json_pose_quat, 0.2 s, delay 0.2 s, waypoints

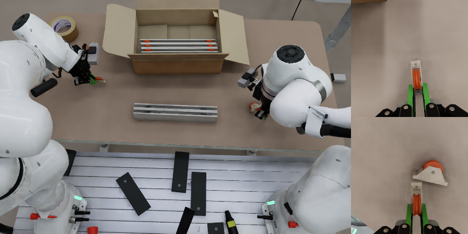R 297 -312 40, -3 -5 -100, 77 -63 1, 13. L 420 327 45, 3 -37 -93, -99 -11 1, 13. Camera -196 -9 1026, 43 1 -90, 4 -100 0
{"right": {"position": [0.297, -0.312, 0.040], "rotation": [0.016, 0.903, 0.428, -0.026], "gripper": 0.013}, "left": {"position": [0.420, 0.327, 0.045], "rotation": [0.129, 0.733, -0.653, 0.136], "gripper": 0.013}}

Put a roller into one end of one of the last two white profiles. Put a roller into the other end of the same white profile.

{"right": {"position": [0.307, -0.273, 0.043], "rotation": [0.016, 0.856, 0.516, -0.026], "gripper": 0.000}, "left": {"position": [0.370, 0.283, 0.048], "rotation": [0.129, 0.733, -0.654, 0.138], "gripper": 0.000}}
